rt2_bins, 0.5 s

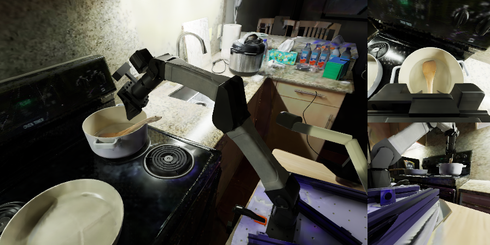R 578 -21 210, 66 28 -69, 39 -92 0, 38. Camera 65 471 629, 42 -72 -55, -86 -51 0

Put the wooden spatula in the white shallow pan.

0 137 129 97 128 130 130 123
